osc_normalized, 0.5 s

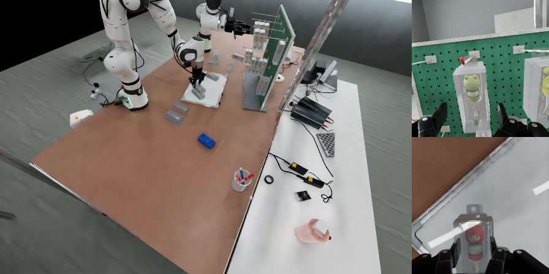R 310 -192 84, -1 2 -100, 42 91 1, 46. L 536 135 433, 94 32 -5, 32 -94 -12, 72. Camera 851 -1152 876, -24 55 -80, 88 47 6

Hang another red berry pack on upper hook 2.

[0.099, 0.236, 0.238, 0.108, -0.131, -0.304, 0.89, -0.191, 0.069, -0.245, 0.260, 0.216, -0.106, -0.60]
